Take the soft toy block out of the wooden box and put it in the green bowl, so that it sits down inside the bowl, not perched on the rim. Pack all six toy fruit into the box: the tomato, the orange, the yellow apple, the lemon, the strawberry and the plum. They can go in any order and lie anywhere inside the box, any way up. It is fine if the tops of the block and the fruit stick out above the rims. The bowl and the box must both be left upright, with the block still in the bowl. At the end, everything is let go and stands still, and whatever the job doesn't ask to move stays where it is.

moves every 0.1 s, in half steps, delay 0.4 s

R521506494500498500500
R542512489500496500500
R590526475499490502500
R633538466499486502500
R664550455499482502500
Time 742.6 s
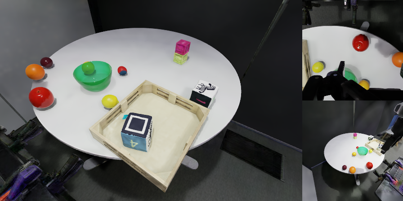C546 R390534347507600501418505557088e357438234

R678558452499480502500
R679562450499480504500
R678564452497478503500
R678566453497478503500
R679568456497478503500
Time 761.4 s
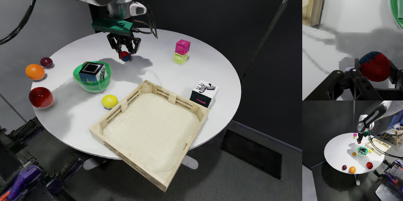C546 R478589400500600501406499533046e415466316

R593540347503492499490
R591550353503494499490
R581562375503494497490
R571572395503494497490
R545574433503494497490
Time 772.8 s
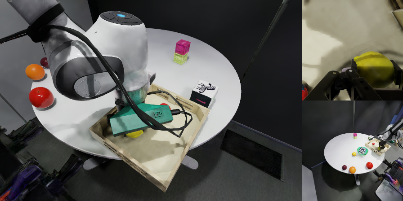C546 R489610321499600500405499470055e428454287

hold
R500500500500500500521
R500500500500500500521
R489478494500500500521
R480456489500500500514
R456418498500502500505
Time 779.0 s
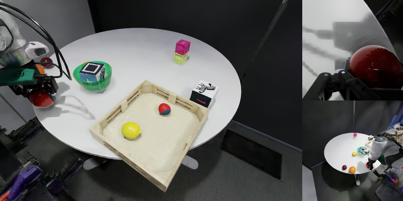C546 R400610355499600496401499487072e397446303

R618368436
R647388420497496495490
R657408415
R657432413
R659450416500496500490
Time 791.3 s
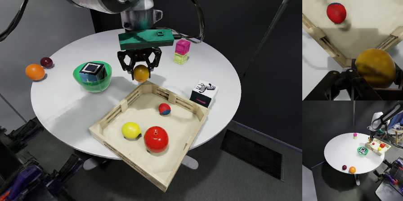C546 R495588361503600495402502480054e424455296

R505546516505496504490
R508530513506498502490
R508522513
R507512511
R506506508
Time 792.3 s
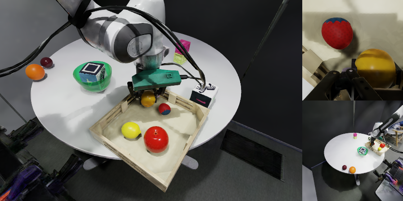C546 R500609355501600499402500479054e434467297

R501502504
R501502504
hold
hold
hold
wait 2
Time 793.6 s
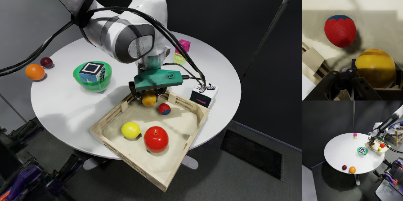C546 R501610356500600500402500479058e434467297

R403370508497500503511
R366366517497500503511
R336382524495502503508
R319400524495502503500
R312420522493504502500
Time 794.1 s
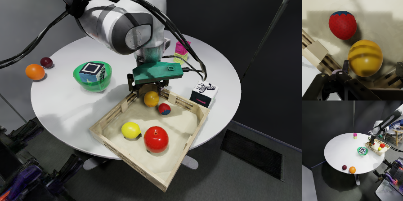C546 R499602358501600502402501478078e431462296

R312432520493506502500
R313444516494506500500
R314450514494506500500
R315456512494506498500
R317460513494506498500
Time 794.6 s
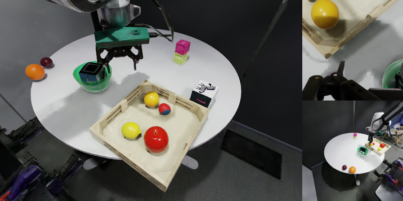C546 R473583370500600502403500476088e415448294

R319466514496506499500
R320472514496506499500
R322480515494506498500
R325486518495506496500
R327492519495506496500
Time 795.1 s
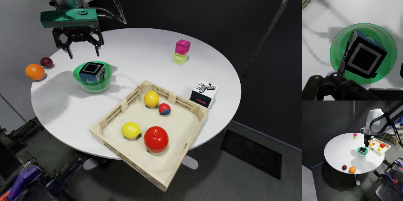C546 R439577380499600502403499475088e401441293

R333498521495506496500
R339512521496506494500
R346524525496506494500
R374546526496504492500
R398562529496504494500
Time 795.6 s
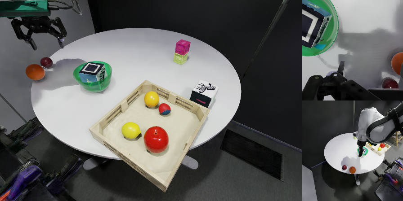C546 R407575389497600502403498476088e392439294

R444572524497504495500
R479576518499504496500
R504566514499504496500
R513552511500504494500
R512536508500504494500
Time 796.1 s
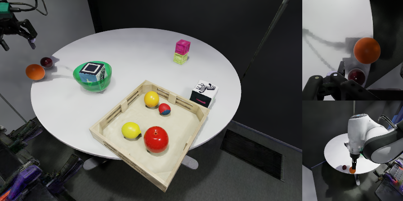C546 R374580394497600500403498477088e386442301

R508524507502502494500
R505512504502502494500
R505506504502502494500
R508502503501502492500
R508500503501502492500
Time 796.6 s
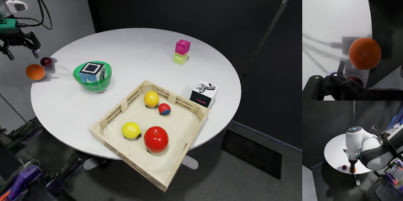C546 R372591395497600499403497478088e388448309

R508500501500502494500
R506500500500502494500
R506502500
R504502499
hold
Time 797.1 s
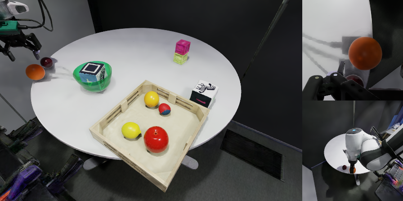C546 R372592396497600499403497478088e388448310

hold
hold
hold
R499518502
R500538506
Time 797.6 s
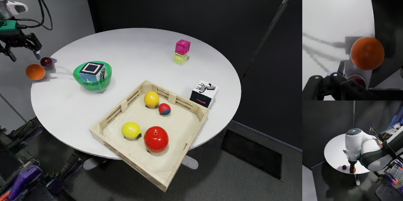C546 R373592396500600500402499479088e388449310

R498568506
R497590508
R495592509
R495584509
R494562511
R494542513
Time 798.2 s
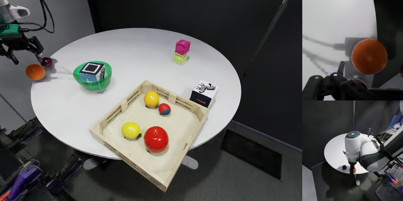C546 R373597396501600498402501479088e388451313

R496520513
R496506511
R497498509506500502460
R496496507506500502460
R496498505504500501460
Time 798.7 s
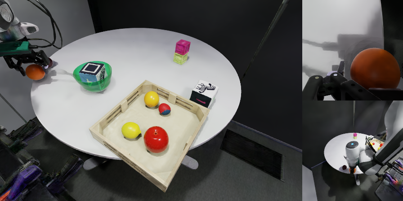C546 R373610395500600497402500479088e389459321

R497498503504500501460
R498474487504500501460
R499450470502500501460
R513412462502500501460
R526374458500500500460
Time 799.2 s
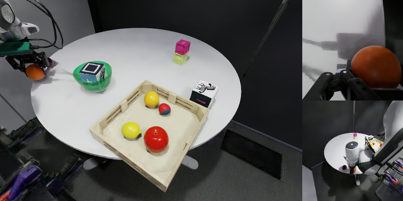C546 R373611397500600498402500478068e389459321

R564356447
R597352435
R632370419
R652392409
R661418402495496503490
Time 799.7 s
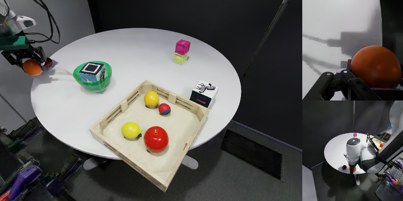C546 R374602397500600501402501479067e390454316

R662436398497496503490
R659452397496496505490
R659462395496496505490
R659470397496496505490
R660476399499496504490
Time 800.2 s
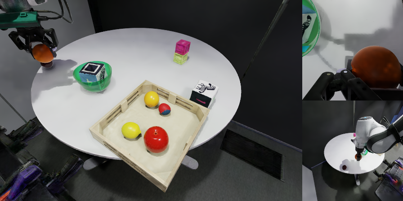C546 R402582388502600501402502480067e392442298

R659484403499496504490
R656490404498496506490
R656496410498496506490
R657500419500496506490
R659512426499496508490
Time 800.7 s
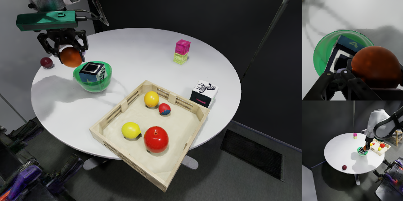C546 R436578372502600500402502480067e397438289

R662522431501494509490
R665532435501494509490
R666540437501496509490
R666548439501496511490
R667554441503496511490
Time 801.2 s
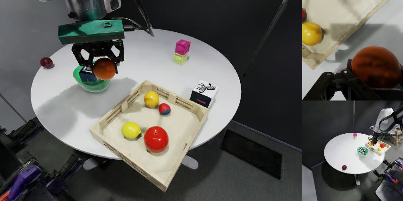C546 R469577354504600499402504480067e405440285

R666564445503496509490
R665572447503496509490
R645584457503496509490
R625592466505496510490
R587590485506496508490
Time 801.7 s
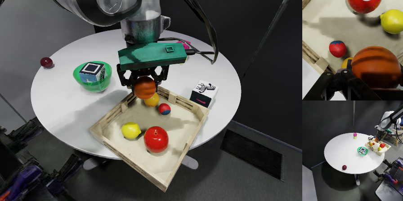C546 R501584339504600498402503480067e421449286

R556586497506496508490
R529568508506496508490
R515552513506496506490
R509534511507496504490
R507524511507496504490
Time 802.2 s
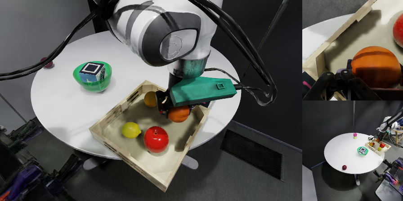C546 R524599329502600497402502480067e437463286

R505514510508496503490
R505508510508498503490
R503504509508498503490
R502502507506498502490
R502502507505498504490
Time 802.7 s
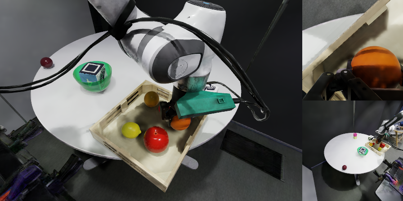C546 R527607329501600497402500479067e442471288

R502502507505498504490
R502502507505498504490
R498502506505498504490
hold
hold
hold
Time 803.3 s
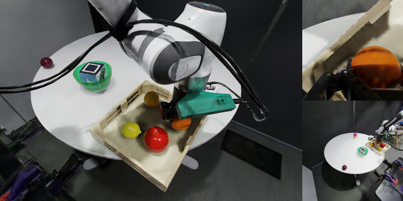C546 R527608330501600498402500479067e443472288

hold
hold
hold
hold
hold
